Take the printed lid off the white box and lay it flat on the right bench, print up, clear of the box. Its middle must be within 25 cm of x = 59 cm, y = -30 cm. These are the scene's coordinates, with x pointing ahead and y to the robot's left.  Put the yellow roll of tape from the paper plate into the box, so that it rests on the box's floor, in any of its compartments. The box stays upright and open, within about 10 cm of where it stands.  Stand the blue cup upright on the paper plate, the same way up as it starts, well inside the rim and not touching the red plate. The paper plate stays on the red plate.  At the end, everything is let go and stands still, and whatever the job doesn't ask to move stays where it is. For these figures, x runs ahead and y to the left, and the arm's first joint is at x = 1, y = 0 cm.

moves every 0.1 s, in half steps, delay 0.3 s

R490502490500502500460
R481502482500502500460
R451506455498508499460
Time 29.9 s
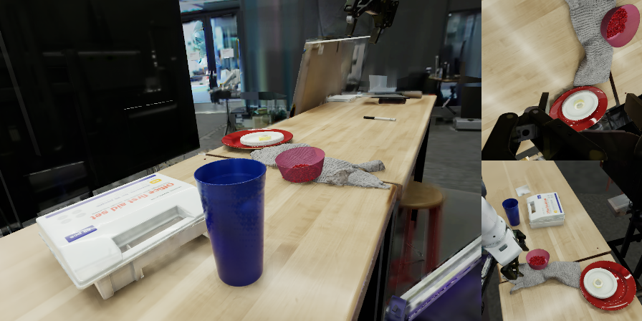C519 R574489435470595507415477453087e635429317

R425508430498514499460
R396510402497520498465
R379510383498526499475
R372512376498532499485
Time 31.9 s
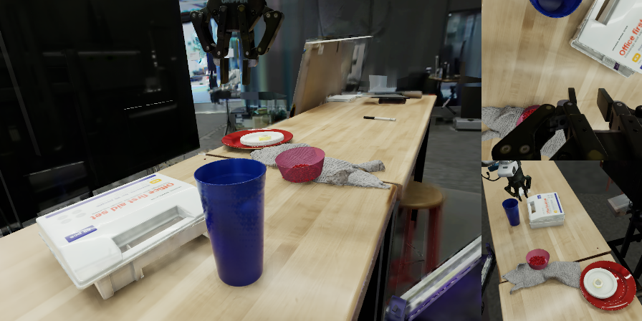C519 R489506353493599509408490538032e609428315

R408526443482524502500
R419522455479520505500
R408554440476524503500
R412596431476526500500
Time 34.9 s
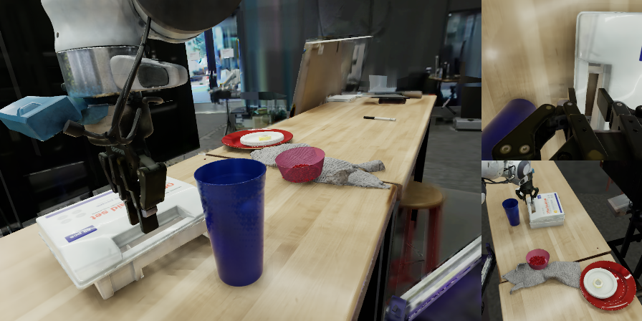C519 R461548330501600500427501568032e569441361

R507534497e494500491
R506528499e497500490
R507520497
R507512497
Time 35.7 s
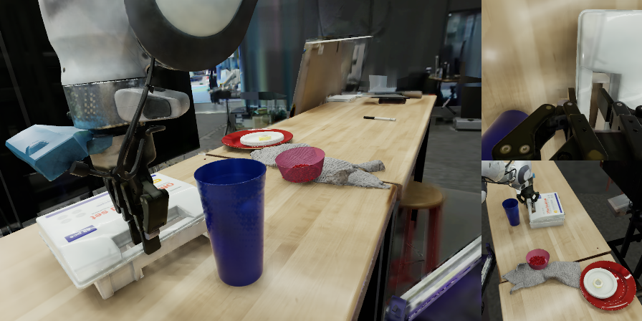C519 R460554330500600500427500568031e567442359

R508504503500496500480
R508504503500496500482
R508504503500496500482
R508490503500498500481
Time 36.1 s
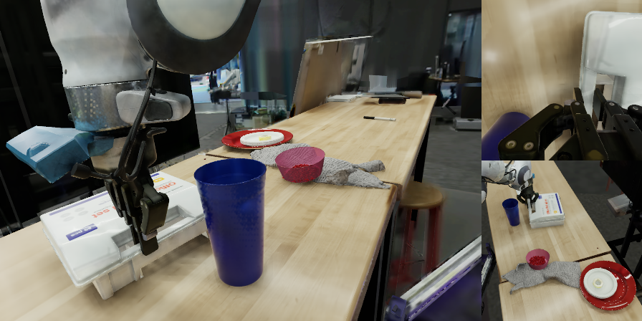C519 R460554330500600499427500568019e567442358

R508476503
R505458503
R500440503e524476473
R502422504503504500490e532472469
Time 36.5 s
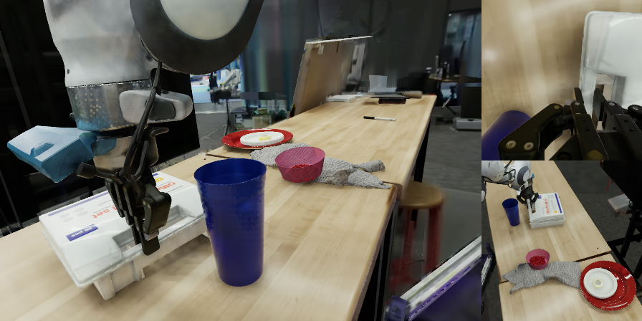C519 R461554330500600499426500567019e568441358

R504410508504506498490
R522392528506512499490
R537378548504518498490
R568392587504526498490
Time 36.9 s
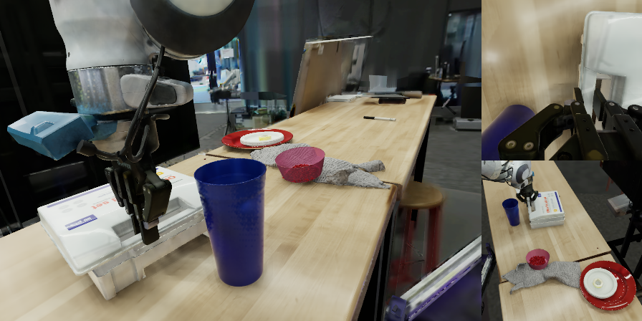C519 R462548330499600498426501568019e572438356

R597412620504530498490
R622446640504536498490
R635470645507538497490
R637484643507542497490
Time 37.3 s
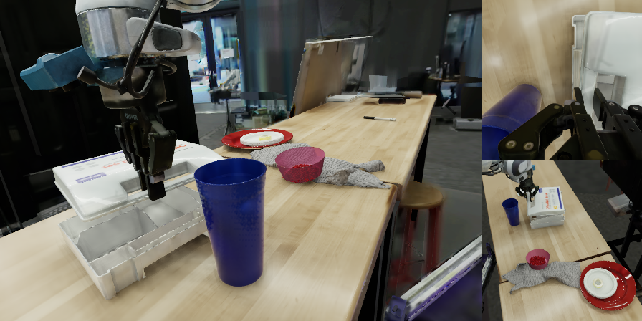C519 R468534340499600497434502575019e582431350

R633488638507544500490
R625490635506546502490
R624488634506548502490
R619488633506548502490
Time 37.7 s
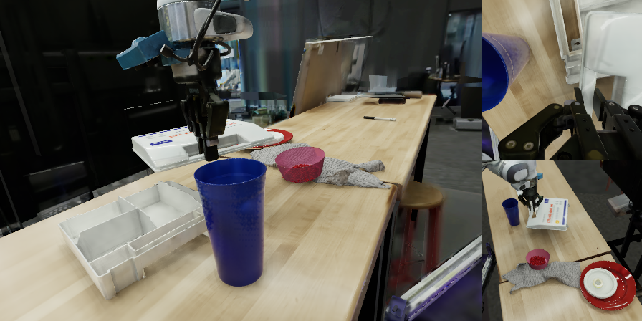C519 R487532363501600497451503587019e597426342

R616490631504550501490
R613490631503550502490
R610492632503550502490
R607492632502550501490
